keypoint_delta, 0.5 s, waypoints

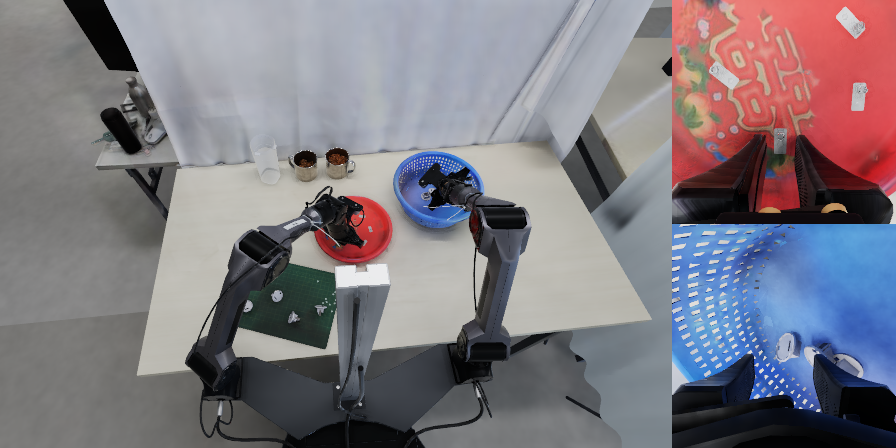R 353 904 709, 16 73 66, -64 58 -49, 49. L 17 944 539, 12 98 17, 81 0 -58, 24. Camera 972, 0 85 53, 100 0 0

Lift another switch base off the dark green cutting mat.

R474439477475476525470484522 L452461479498504478494501504
